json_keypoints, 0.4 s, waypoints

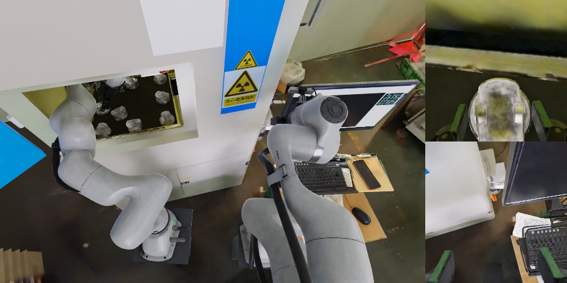R 349 -279 626, 46 1 -89, 3 -100 0, 86. L 587 637 362, -31 57 -76, 90 44 -3, 69. Camera -154 7 1365, 48 0 -88, 5 -100 2
{"right": {"points": [293.2, -280.7, 732.2, 347.5, -226.2, 626.1, 350.2, -331.7, 625.7]}, "left": {"points": [623.3, 568.8, 453.6, 626.9, 656.6, 360.5, 546.6, 617.2, 363.3]}}

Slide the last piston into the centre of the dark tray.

{"left": {"points": [623.9, 565.8, 468.5, 627.1, 653.5, 375.2, 546.6, 613.8, 378.3]}}
